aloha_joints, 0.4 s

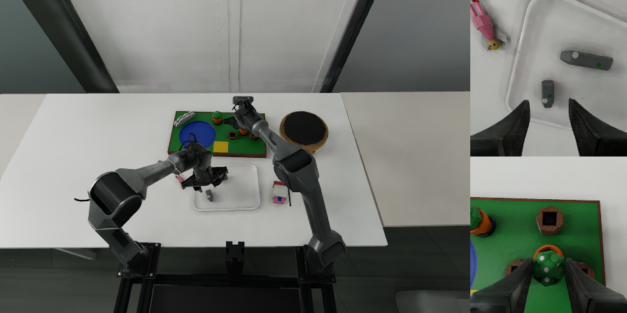R joints 32 132 -114 -18 52 41, 512 -61 98, 50 -2 -86, -3 -100 0, 38. L joints -41 99 -64 -3 58 -65, 238 80 78, 0 -2 -100, 37 -93 2, 45. Camera -137 -21 907, 52 0 -86, 0 -100 0
[-0.722, 1.733, -1.117, -0.046, 1.005, -1.135, 0.45, 0.554, 2.304, -1.982, -0.319, 0.910, 0.709, 0.38]

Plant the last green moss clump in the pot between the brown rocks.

[-0.728, 1.745, -1.110, -0.029, 0.991, -1.145, 0.44, 0.553, 2.294, -1.974, -0.316, 0.896, 0.709, 0.22]
